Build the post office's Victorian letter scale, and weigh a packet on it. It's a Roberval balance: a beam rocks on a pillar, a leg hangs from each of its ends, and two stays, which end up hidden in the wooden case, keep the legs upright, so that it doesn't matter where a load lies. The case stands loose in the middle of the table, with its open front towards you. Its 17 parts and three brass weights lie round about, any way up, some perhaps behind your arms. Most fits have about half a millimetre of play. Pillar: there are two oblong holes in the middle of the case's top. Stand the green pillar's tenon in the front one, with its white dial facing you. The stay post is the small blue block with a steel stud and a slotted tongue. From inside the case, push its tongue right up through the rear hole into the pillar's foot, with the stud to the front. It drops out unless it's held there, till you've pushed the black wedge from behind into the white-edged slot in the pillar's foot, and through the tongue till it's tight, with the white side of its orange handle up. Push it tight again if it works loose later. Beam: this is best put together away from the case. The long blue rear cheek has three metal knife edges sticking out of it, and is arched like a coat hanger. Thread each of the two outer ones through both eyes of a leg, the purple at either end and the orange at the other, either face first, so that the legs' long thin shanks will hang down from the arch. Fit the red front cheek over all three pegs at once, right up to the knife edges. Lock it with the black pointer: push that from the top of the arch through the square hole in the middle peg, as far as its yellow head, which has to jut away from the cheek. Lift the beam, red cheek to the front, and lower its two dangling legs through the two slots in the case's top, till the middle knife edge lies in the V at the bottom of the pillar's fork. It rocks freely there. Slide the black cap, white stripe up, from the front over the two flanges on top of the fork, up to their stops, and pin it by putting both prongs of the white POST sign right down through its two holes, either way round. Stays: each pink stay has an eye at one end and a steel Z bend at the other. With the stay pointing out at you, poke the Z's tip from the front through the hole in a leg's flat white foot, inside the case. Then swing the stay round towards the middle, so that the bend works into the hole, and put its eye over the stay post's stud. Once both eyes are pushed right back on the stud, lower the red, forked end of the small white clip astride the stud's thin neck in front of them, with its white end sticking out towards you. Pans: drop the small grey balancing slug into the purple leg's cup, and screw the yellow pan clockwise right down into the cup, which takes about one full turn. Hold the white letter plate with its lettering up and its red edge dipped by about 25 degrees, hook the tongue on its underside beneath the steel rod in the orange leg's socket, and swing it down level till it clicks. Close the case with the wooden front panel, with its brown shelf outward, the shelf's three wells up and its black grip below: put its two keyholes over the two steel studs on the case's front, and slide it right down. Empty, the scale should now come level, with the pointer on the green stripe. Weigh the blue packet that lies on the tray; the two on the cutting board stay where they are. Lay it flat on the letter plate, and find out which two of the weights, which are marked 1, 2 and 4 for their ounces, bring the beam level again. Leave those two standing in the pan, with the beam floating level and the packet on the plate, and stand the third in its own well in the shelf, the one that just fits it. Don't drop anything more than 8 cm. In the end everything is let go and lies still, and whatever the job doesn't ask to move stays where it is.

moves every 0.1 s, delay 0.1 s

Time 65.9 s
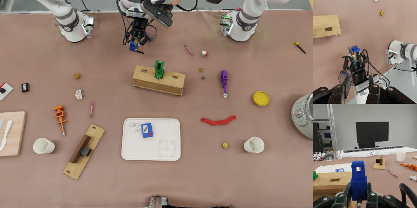C569 R466723414478512403402501522026e396664547 L486662414460588525425453546032e615593460

L466535541476565493500e450518473
L468535537477563492500e449520480
L471535533479560492500e449522487
L474532528480556491500e451522492
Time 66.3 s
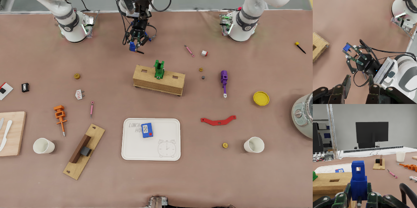C569 R466722413478512403403501522026e396664547 L477673427482597519470477592032e602597454

L477528523482551491500e454522497
L480524519485545491500e459521500
L484519515488537491500e465519502
L488515510490529492500e472516503
